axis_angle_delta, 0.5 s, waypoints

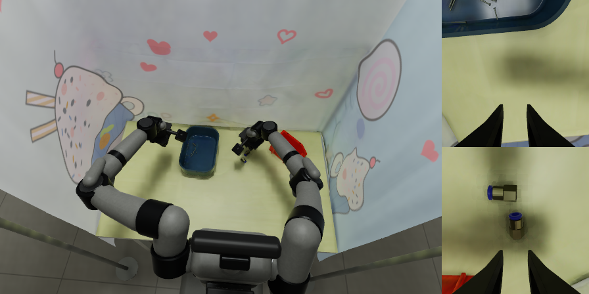R 547 -71 57, 0 -1 -100, 65 76 -1, 23. L 478 309 153, 1 0 -100, -99 13 -1, 22. Camera -100 34 1182, 49 2 -87, 8 -100 2

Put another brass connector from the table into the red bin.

right position: -0.1 0.3 -2.5; rotation: 0.57 0.79 0.21 0.5; gripper: 2.3
left gripper: 2.1
